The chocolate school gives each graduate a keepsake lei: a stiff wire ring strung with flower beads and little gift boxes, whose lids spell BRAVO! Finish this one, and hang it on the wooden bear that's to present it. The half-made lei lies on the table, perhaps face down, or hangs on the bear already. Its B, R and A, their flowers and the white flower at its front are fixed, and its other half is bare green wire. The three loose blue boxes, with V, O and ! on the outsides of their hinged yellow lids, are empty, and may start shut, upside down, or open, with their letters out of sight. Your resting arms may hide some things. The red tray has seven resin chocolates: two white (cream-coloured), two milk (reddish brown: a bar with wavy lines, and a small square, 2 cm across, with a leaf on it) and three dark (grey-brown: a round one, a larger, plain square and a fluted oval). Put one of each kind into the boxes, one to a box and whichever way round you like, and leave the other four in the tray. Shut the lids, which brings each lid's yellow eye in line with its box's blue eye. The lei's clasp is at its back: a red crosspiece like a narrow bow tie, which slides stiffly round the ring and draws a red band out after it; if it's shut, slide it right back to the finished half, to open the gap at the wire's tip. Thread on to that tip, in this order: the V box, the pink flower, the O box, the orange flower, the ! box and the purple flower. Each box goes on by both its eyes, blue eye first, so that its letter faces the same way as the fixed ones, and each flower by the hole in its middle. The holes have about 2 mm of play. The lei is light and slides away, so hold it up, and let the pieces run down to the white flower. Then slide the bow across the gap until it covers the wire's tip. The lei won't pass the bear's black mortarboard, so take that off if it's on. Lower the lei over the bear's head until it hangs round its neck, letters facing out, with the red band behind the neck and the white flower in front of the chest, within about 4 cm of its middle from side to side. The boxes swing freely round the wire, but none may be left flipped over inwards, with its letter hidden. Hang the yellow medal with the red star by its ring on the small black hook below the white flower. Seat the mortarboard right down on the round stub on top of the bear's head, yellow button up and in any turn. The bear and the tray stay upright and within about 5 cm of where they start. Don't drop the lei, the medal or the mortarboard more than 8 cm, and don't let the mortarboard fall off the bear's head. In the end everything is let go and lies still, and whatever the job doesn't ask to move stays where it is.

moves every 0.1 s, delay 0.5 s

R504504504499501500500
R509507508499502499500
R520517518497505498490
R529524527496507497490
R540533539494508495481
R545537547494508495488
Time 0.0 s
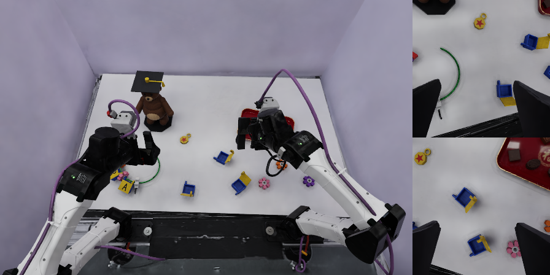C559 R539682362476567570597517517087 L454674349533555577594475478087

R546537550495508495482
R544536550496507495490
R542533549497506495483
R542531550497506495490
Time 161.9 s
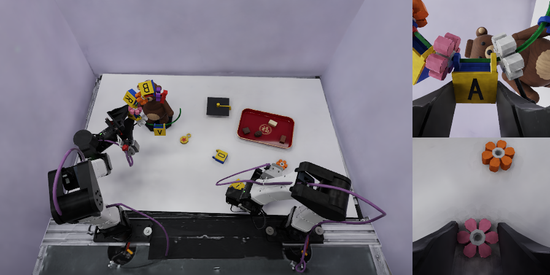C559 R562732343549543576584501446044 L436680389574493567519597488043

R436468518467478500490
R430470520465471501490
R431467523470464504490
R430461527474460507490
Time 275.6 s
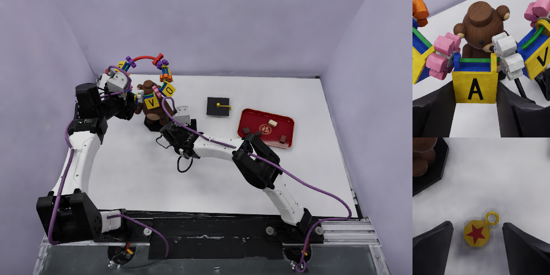C559 R478724394494554584600499508057 L436673396538539584588510455042

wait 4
R500503499
R500505498
R500511496
R501516495
R501516494
R502519493
R502519493
R502519493
R502519493
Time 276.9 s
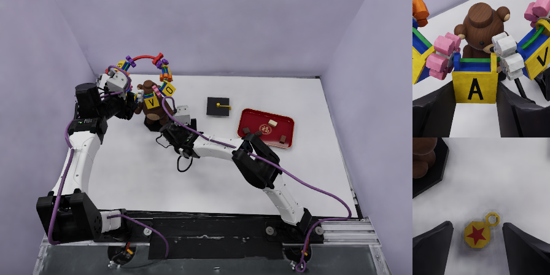C559 R478724395494554584600499508057 L436673396538539584588511455042

R502519494
R502517495
R503516495
R503514494
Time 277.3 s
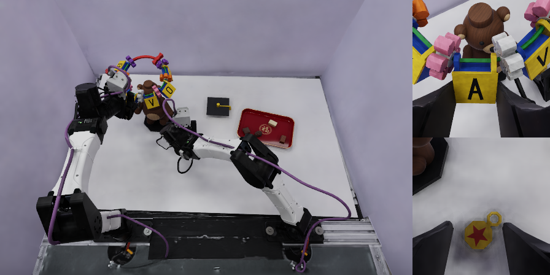C559 R478727395494553584600500508057 L436673396538539584588511455042

R504512494
R503510494
R504510494500501499494
R504510494500501499494
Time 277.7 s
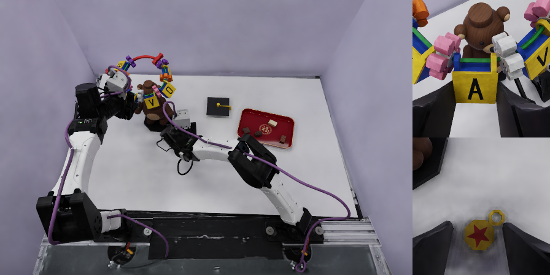C559 R477730394493553584600500508057 L436673396538539584588511455042

R504510494500501499487
R504509495500501498487
R502505497500501499487
R501505497499500499487
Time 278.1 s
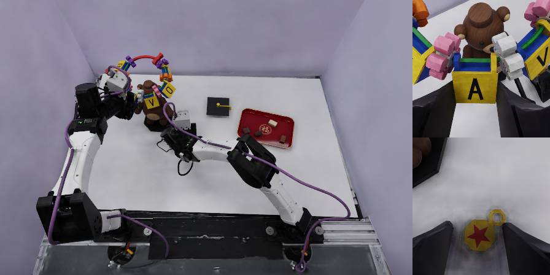C559 R477731394493553584600500508056 L436673396538539584588511455042

R501505497499500499487
R501505498499499499487
R501505498498499499494
R501505498498499499494
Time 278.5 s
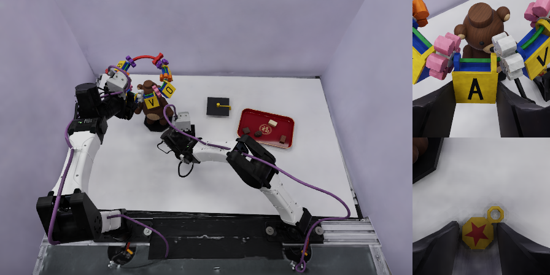C559 R478732394494552585600500507040 L436673396538539584588511455042

R501505497498499499494
R501505498498499499504
R501505498
R501505498
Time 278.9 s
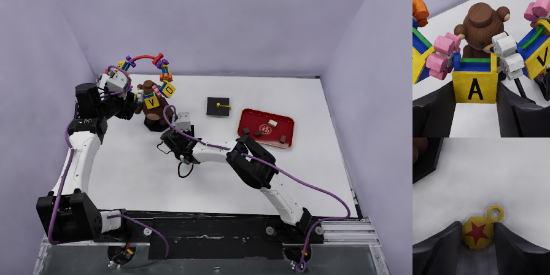C559 R478732394495552585600500506035 L436673396538539584588511455042

R501505498
R501505498
R502505498
R502504498
R502504498
R502504498
R502504498
R502504498
R502504498
R502500496499500498490
R502495494
R502486489500497498490
R502476484501494498490
R503467477506484498490 L500506500
R502458475511476497490 L500511501
R500452477516469497490 L501520503
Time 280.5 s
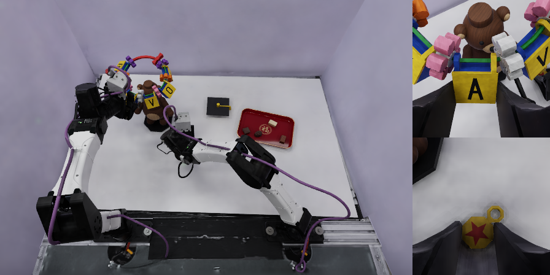C559 R478732394495552586600500506035 L436673396538539584588511455042

R493445484520466499490 L501523506501500500490
R487436488523463502490 L501525510503500501490
R485428490526461505490 L500526512504500501490
R483420491527460507490 L500525513505500501490
